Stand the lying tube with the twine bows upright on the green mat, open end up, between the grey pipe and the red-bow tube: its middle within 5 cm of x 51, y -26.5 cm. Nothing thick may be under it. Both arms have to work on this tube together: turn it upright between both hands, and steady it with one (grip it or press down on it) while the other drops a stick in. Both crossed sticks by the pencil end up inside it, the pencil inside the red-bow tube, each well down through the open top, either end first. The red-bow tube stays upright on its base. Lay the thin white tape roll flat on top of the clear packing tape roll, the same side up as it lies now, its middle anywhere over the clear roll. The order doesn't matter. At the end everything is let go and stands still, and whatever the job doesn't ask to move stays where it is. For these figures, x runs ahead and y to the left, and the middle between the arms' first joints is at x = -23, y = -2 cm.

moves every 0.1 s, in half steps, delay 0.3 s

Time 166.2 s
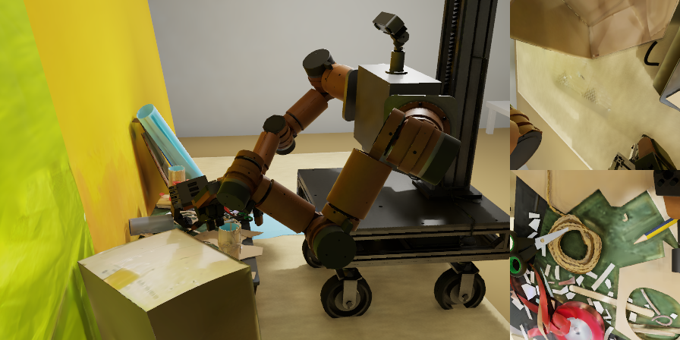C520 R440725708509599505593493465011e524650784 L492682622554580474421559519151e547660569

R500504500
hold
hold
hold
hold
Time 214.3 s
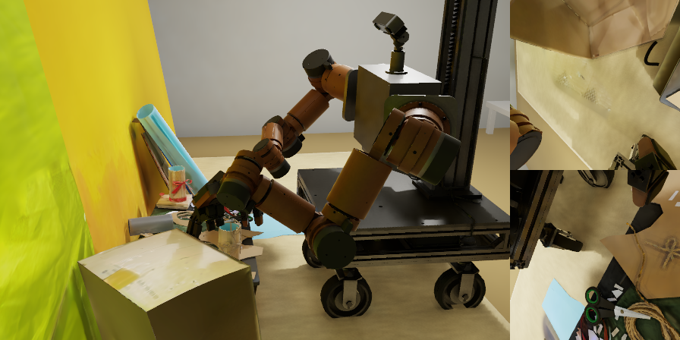C520 R480714690551586502585450482150e523651788 L492682622554580474421559519151e547660569

R504500498e492492499
R504500498500498500500e492492499
R502498500
R504498498
R504500498
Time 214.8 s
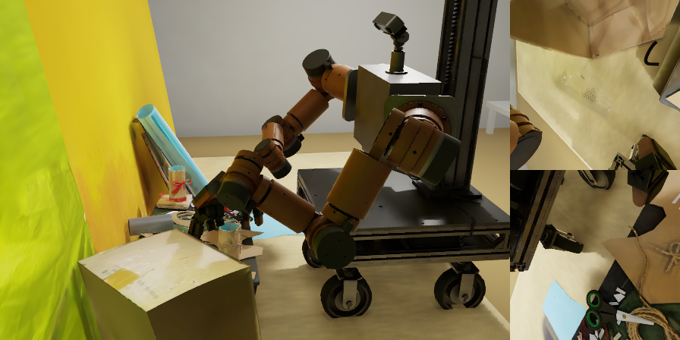C520 R481714689551586502585450482150e523651788 L492682622554580474421559519151e547660569

R504500498
R504500498
R506500499502498498500
hold
hold
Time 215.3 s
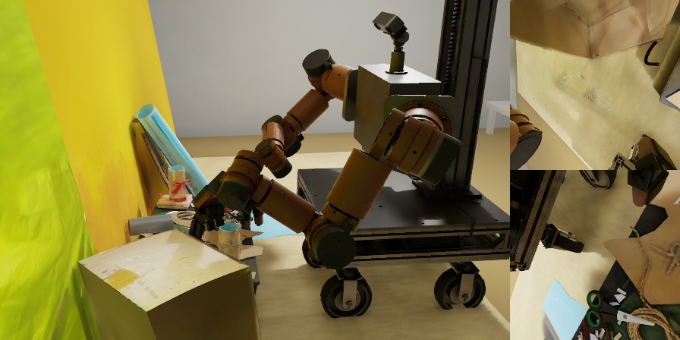C520 R482714689551586502585450483150e523651788 L492682622554580474421559519151e547660569

hold
hold
hold
hold
hold
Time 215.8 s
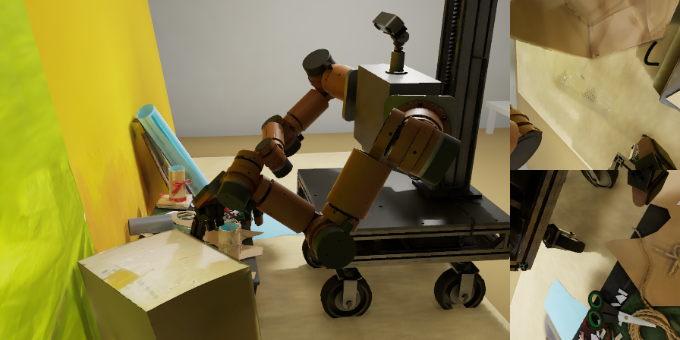C520 R483714689552585503585449483150e522650788 L492682622554580474421559519151e547660569

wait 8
R500492500
R500484500
R489484505
R481488510498498502500
R479490510
R476496514500498500500
R476498514500496500500
R474500513500496502500
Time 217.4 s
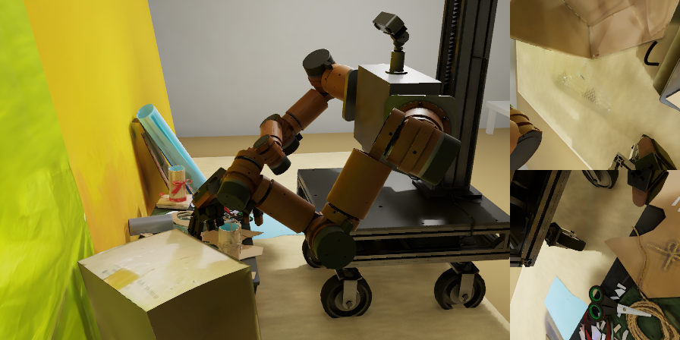C520 R480710690551586503585450484150e521649789 L492682622554580474421559519151e547660569

R474502513
R474502515498498502500
R474502513498496502500
R474502513
R476502514500496500500
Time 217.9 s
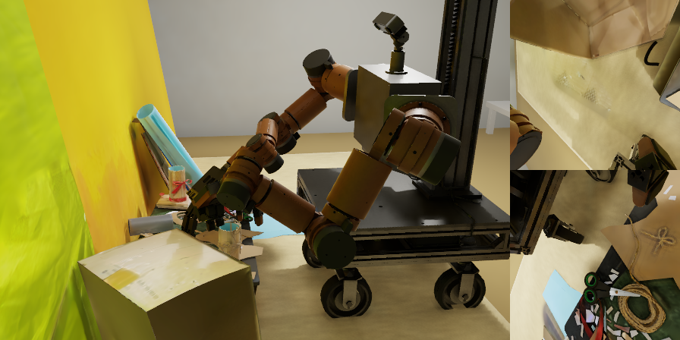C520 R474710693550586504586451487150e519648793 L492682622554580474421559519151e547660569

R476502514e503506510
R474502515500498500500e503508508
R477502512498496500500
R474502513
R476502514500498502500
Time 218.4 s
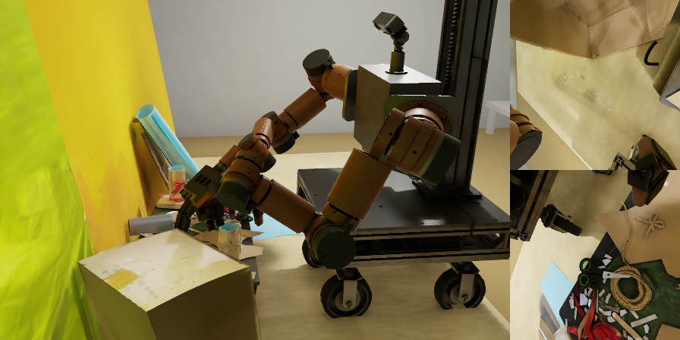C520 R467711697549587506587451490150e517648796 L492682622554580474421559519151e547660569

R476500514
R474502515498496500500
R474502513
R476504514500498502500
R476504514
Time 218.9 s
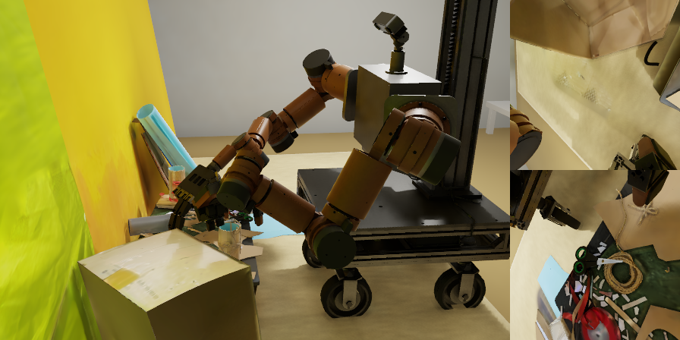C520 R461711700549587507587452494150e516648798 L492682622554580474421559519151e547660569

R476504514500496502500
R474504513
R474506515500498500500e502504500
R476506514500496500500e502504498
R483504508
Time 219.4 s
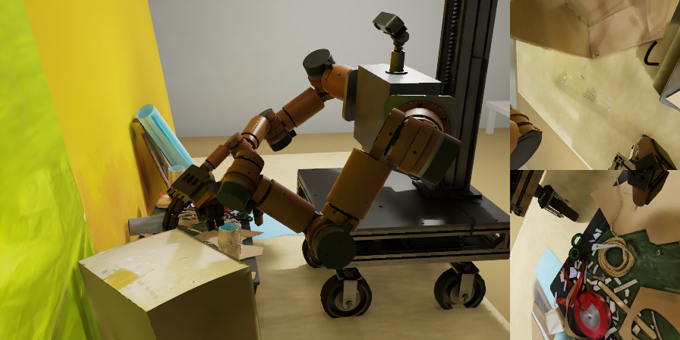C520 R455712704547588508588453497150e515647800 L492682622554580474421559519151e547660569

R489512505
R496522502
R500518500
R502506500
hold
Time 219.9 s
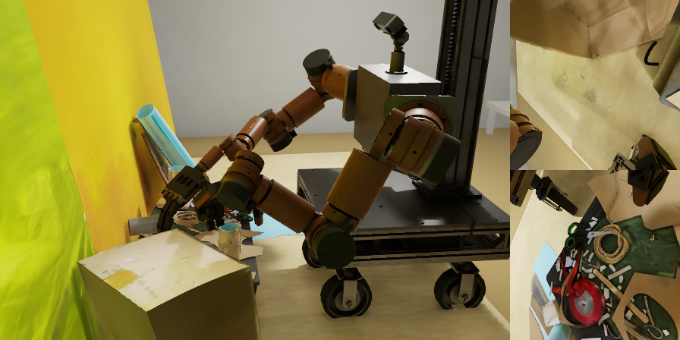C520 R450715707547588508588453499150e515647800 L492682622554580474421559519151e547660569

R506500497
R513500495
R517500496498498500500
R517500496500496500500
R510500497
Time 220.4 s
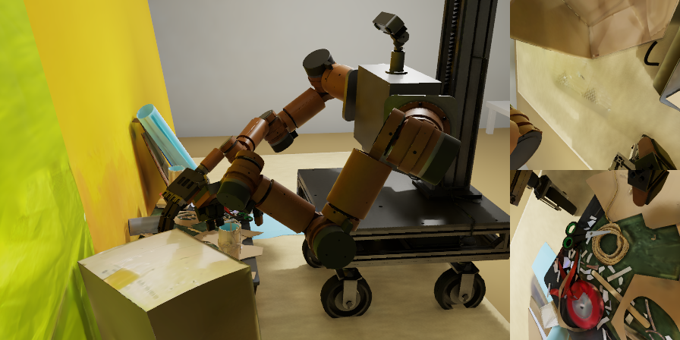C520 R451716706547588509588453499150e516648799 L492682622554580474421559519151e547660569

R510498497
R514498497500498500500
R512500497500496500500
R508500499
R508500499500498498500
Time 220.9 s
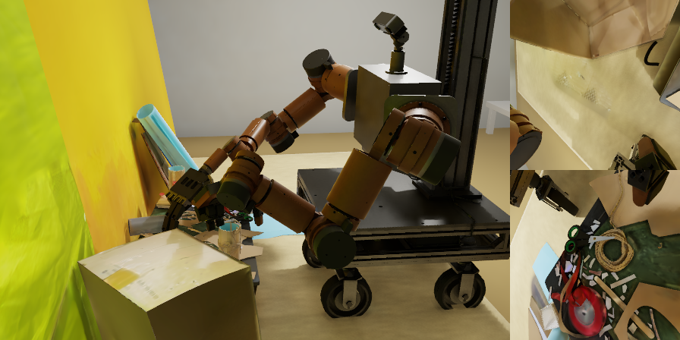C520 R455716705547588510588453500150e516649800 L492682622554580474421559519151e547660569

R510500497
R508498497500498500500e506508501
R508498499
R508500497
R506500499500498500500
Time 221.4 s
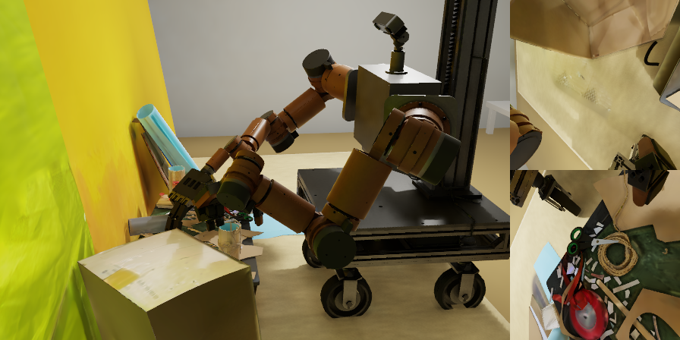C520 R457716705547588511588452502150e516649801 L492682622554580474421559519151e547660569

R504500498
R504500498
R504498498
R504498498500498500500
R504498500
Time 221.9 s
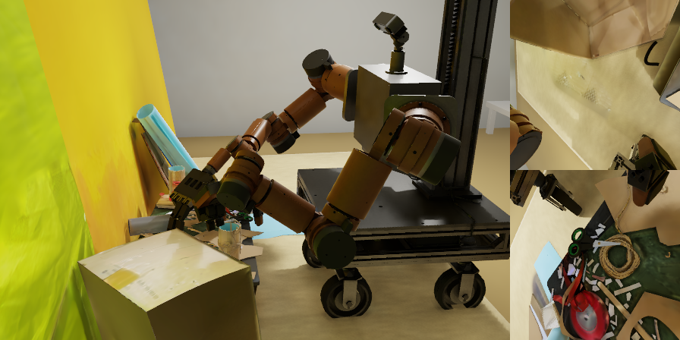C520 R459716704547588512588452503150e517650801 L492682622554580474421559519151e547660569

R504498500
R504500498
R504500498500498500500
R506498499
R504498498
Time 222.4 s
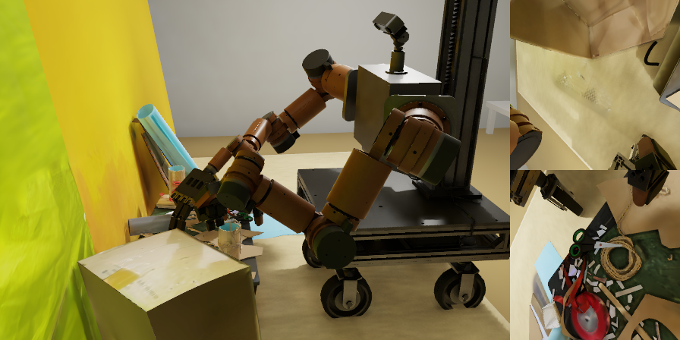C520 R460716704547588512588452504150e517650802 L492682622554580474421559519151e547660569

R504500498
R504500500500498498500
R504498500
Re506506497
Re506508497
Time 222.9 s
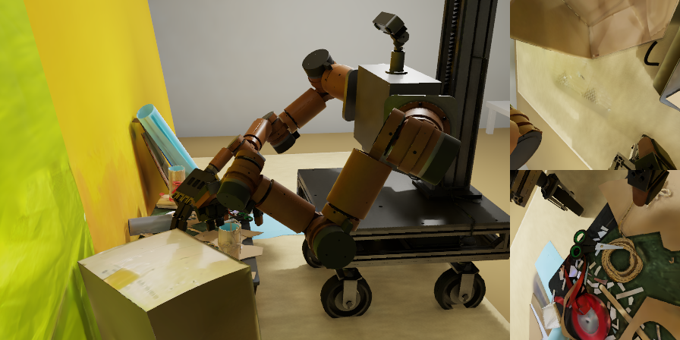C520 R461716704547587513588452505150e517650802 L492682622554580474421559519151e547660569

hold
hold
hold
hold
hold
